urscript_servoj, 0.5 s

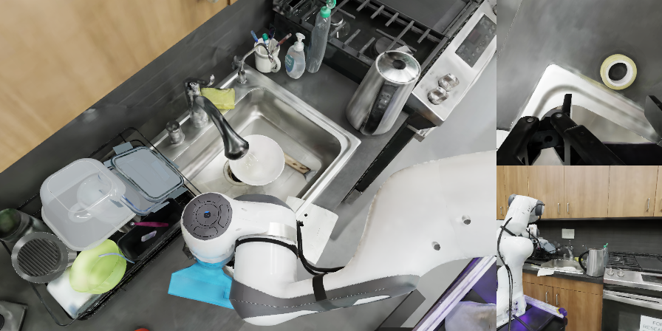R joints 14 27 25 -105 -15 132 98, 517 392 209, 1 2 -100, 79 61 2, 73. Camera 371 430 977, 34 -29 -89, -64 -77 1
servoj([0.2527, 0.4783, 0.4322, -1.8376, -0.2637, 2.2971, 1.7147])
rq_move(46)

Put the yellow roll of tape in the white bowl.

servoj([0.3143, 0.5746, 0.4015, -1.7073, -0.2932, 2.2317, 1.7805])
rq_move(43)
